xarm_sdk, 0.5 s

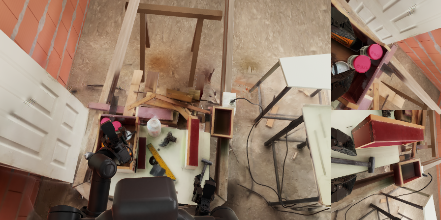R 220 -270 81, 70 -23 -68, -31 -95 0, 43. L 441 195 158, 59 31 -74, 49 -87 2, 66. Camera 60 -44 1348, 39 -2 -92, -2 -100 2
right.set_servo_cartesian([219.8, -270.5, 81.5, 179.8, -47.5, -18.0])
right.set_gripper_position(383)
left.set_servo_cartesian([441.5, 195.2, 158.1, 178.6, -41.9, 30.0])
left.set_gripper_position(589)

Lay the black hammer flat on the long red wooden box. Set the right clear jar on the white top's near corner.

right.set_servo_cartesian([214.1, -253.1, 65.1, 180.3, -47.3, -22.1])
right.set_gripper_position(376)
left.set_servo_cartesian([458.8, 180.7, 146.1, 179.5, -40.6, 32.8])
left.set_gripper_position(592)
